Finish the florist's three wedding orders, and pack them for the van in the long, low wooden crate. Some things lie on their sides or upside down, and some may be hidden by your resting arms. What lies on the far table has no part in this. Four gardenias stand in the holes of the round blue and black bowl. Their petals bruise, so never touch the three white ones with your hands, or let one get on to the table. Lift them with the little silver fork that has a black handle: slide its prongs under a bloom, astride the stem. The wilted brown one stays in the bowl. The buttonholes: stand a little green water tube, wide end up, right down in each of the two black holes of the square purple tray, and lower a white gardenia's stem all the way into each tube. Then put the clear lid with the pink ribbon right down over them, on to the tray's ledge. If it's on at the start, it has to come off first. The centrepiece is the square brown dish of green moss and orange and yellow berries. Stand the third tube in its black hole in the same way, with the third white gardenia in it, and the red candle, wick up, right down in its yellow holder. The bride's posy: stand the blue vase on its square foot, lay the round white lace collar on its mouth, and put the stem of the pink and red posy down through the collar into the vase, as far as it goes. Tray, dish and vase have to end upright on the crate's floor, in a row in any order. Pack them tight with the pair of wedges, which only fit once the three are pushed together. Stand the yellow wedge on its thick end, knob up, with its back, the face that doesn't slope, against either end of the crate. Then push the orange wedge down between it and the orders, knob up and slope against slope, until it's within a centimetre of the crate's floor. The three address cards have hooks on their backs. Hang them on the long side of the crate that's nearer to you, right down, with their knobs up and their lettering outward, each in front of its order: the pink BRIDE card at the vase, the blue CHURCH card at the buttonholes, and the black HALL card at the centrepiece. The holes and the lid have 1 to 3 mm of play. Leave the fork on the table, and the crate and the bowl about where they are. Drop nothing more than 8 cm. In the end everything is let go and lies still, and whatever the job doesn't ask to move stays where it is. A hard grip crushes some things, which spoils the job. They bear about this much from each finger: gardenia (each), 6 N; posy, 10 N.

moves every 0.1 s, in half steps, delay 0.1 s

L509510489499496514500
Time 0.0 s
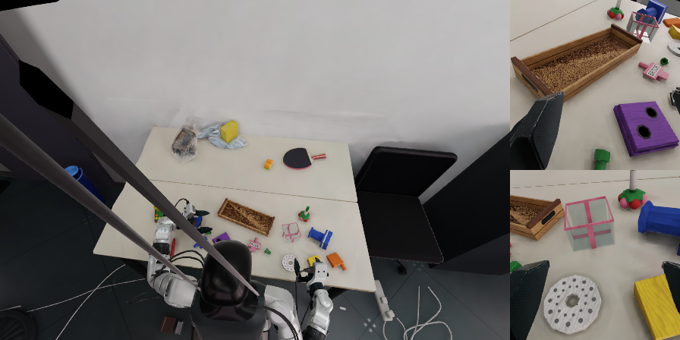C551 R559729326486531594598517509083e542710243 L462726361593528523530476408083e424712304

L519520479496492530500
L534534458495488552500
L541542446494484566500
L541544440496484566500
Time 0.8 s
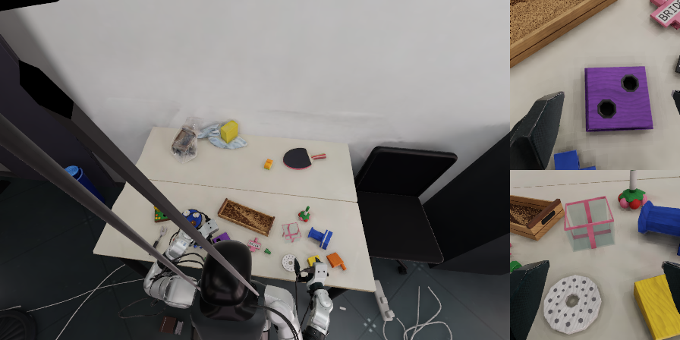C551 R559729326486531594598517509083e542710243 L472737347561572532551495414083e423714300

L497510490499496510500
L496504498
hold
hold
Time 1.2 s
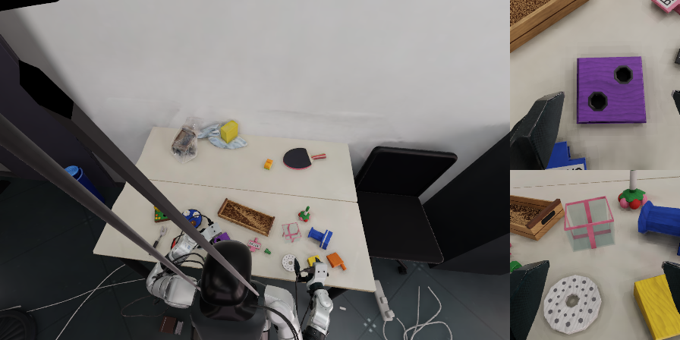C551 R559729326486531594598517509083e542710243 L472738345556576533553498415083e424715301

hold
hold
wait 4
L504516504502498502500
L507530510
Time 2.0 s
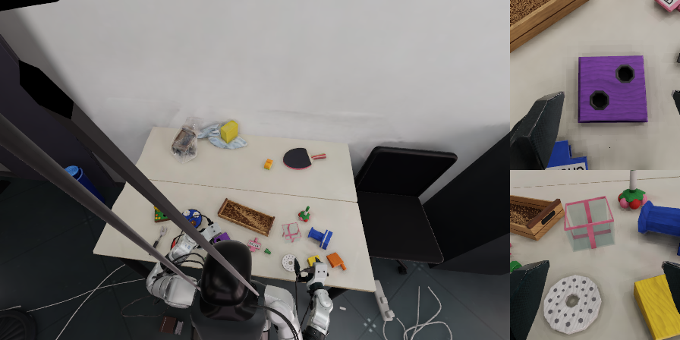C551 R559729326486531594598517509083e542710243 L472739345555577533553499415083e424715301

L513536511
L513534509
L512530505
L510526505
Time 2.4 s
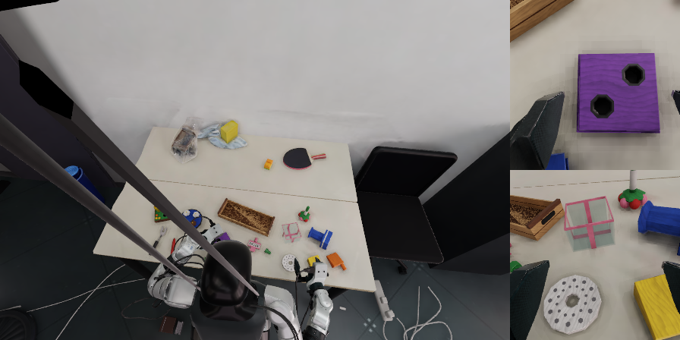C551 R559729326486531594598517509083e542710243 L473745346554577534554499416083e426717299

L510520505
L510516503
L508512502
L508508502
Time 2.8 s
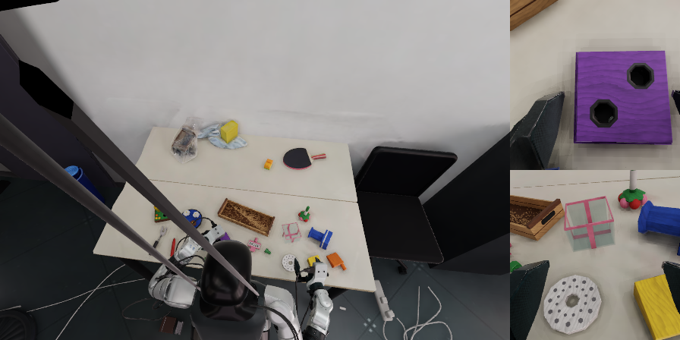C551 R559729326486531594598517509083e542710243 L474748347554577534554500416083e426717299

L506504502
L506502500
L506500500502502498494
L506500500502502498494
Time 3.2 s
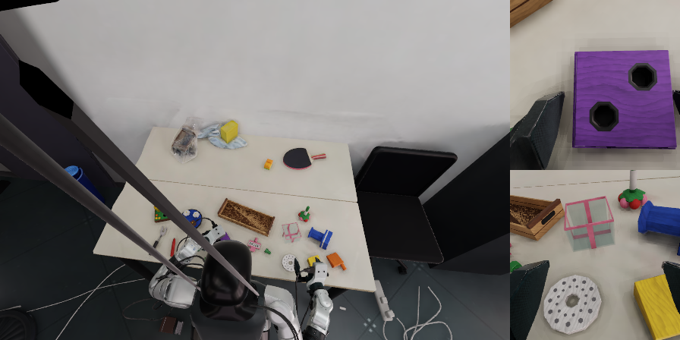C551 R559729326486531594598517509083e542710243 L474749347554577534554500416082e427718299

L504498500500500498488
L502498500500500500488
L502500500500500500488
L502498500500500500488
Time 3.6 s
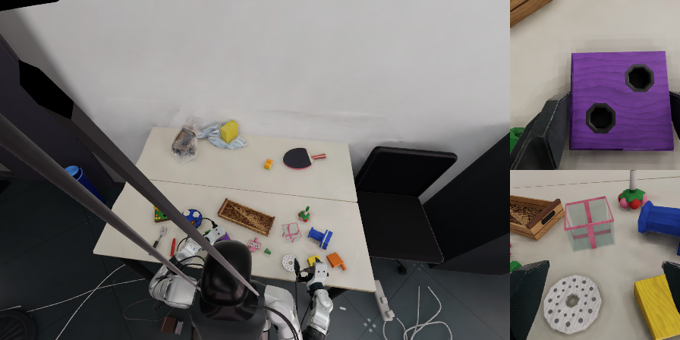C551 R559729326486531594598517509083e542710243 L474749347554577534554500416070e427718298

L502498500500500500494
L502498500500500500494
L502498500502502500494
L502500500500502500504
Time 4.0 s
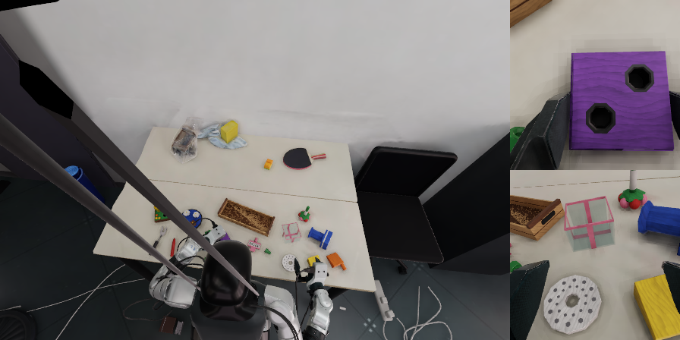C551 R559729326486531594598517509083e542710243 L474749347554577534554500416070e427718298

hold
hold
hold
hold
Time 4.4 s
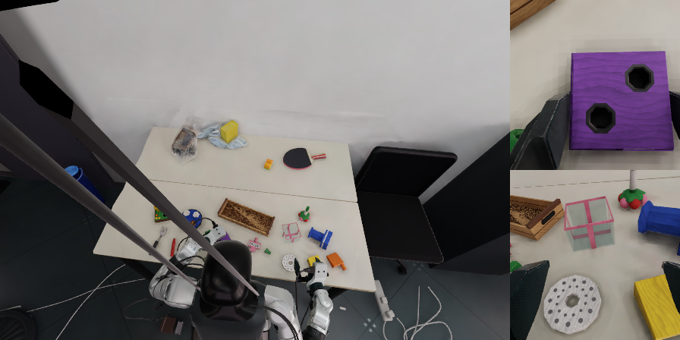C551 R559729326486531594598517509083e542710243 L475749347554577534554500416070e427718299

L500480502
L502460504502498498500
L520442533508488492500
L538436562513478485500
L553440587511464487500
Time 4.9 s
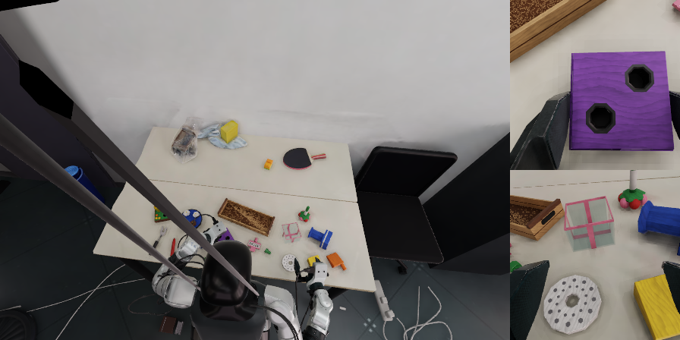C551 R559729326486531594598517509083e542710243 L478742351555574539556501417070e431718304

L554454597506454492500
L560478601494442500500
L562498601484434509500
L570526562474444507500
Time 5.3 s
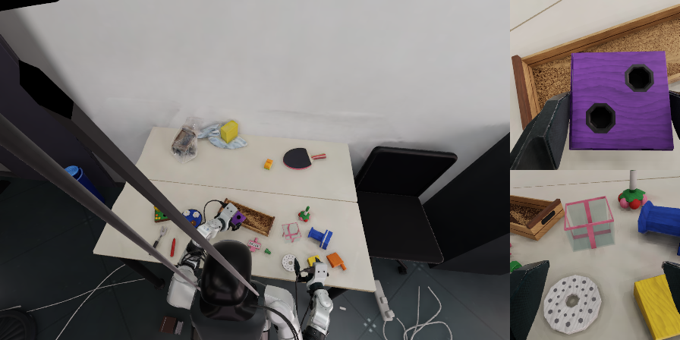C551 R559729326486531594598517509083e542710243 L489732371544568559578503438070e449718316

L558546543474448509500
L522552527485464511500
L505542518495480510500
L497520510500492506500
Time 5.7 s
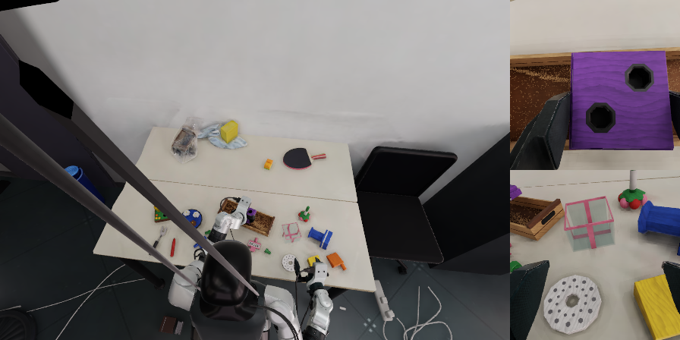C551 R559729326486531594598517509083e542710243 L499739377527577558592498460070e466713321

L504506504
L508498500
L508494502
L508494500
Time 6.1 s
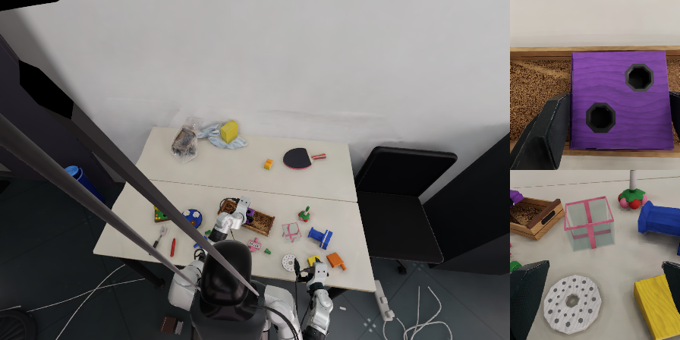C551 R559729326486531594598517509083e542710243 L498741378524578558593499463070e466713321

L508494500
L506494500
L504494502
L504494502
L502496502
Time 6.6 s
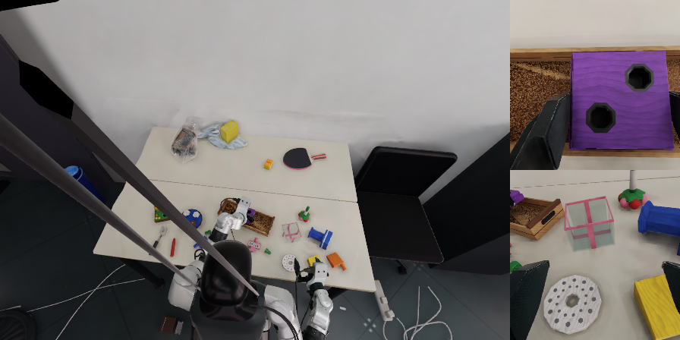C551 R559729326486531594598517509083e542710243 L499741378524578558593500463070e466713321

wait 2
L502500500
L506502498
L504510498
L502518498
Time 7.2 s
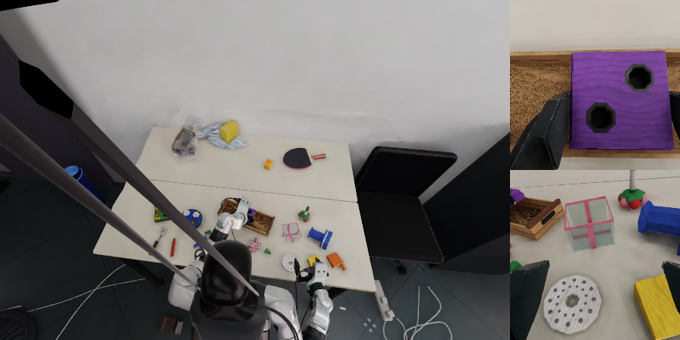C551 R559729326486531594598517509083e542710243 L500741378524577559593500462070e466713321

L500524498
L498524498
L498522498
L498524496
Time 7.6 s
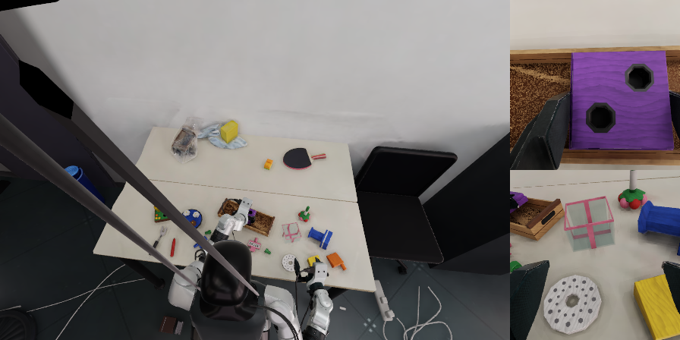C551 R559729326486531594598517509083e542710243 L500743378524577559593500462070e466714320

L498524496
L498522498
L498522498
L498522498
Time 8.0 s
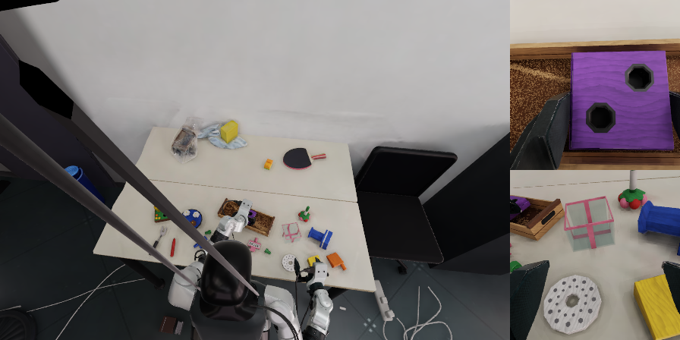C551 R559729326486531594598517509083e542710243 L500746378524577559592500462070e465715320

L498518496
L498512498
L496510498e490502503
L496508496
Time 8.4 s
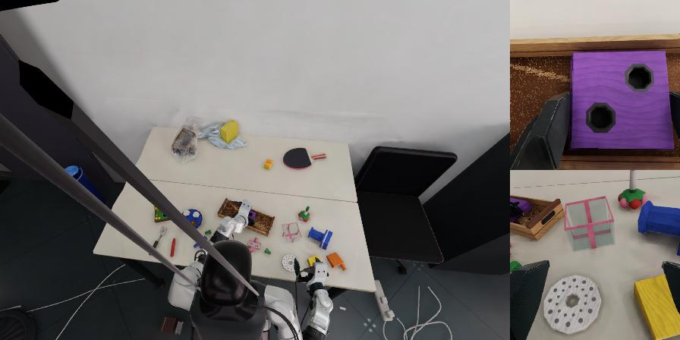C551 R559729326486531594598517509083e542710243 L500747378524577559593501462070e465715319

L502506494
L504504496
L502504496
L500504498
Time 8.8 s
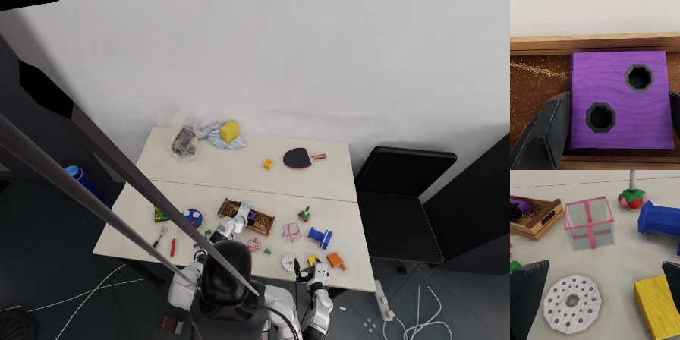C551 R559729326486531594598517509083e542710243 L500748378523577559593501462070e464715320

hold
hold
hold
hold
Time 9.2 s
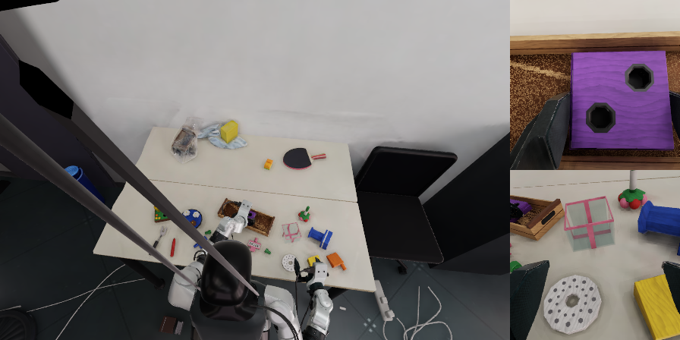C551 R559729326486531594598517509083e542710243 L500748378524577559593500462070e464715320

L500502498500502502514
L500502498500502502509
L500500498500502500505
hold
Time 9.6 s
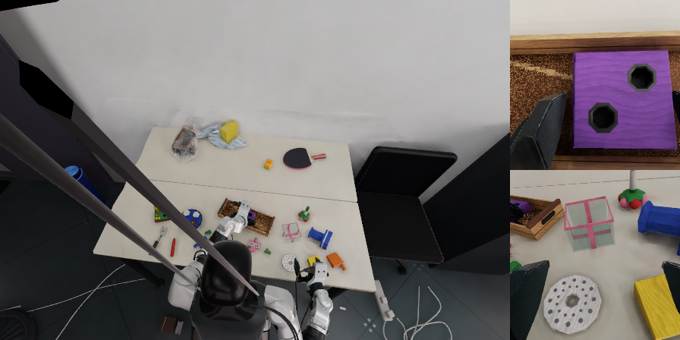C551 R559729326486531594598517509083e542710243 L500748378523577559593501462079e464715320

hold
hold
L500488496
L498478492
